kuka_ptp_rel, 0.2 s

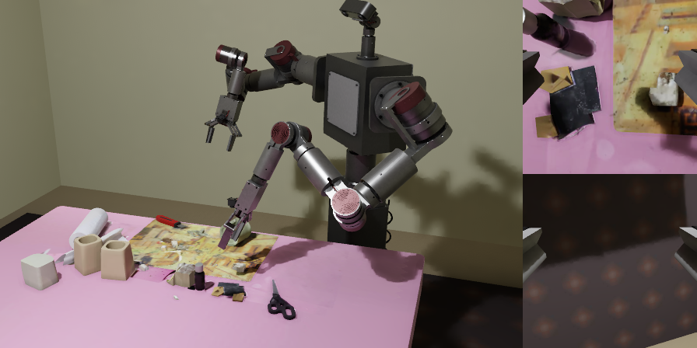R joints 135 -27 -88 -123 84 129 11, 312 -465 144, 30 1 -95, 65 -74 20, 82. L joints 37 79 -48 -95 -27 106 -23, 503 259 99, 43 -9 -90, -59 -78 -21, 82. Camera 946 1736 869, -33 -88 -34, -94 35 0

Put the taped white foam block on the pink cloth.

L: PTP_REL {A1 -5.45, A2 1.58, A3 2.65, A4 10.77, A5 -8.64, A6 -0.02, A7 3.89}
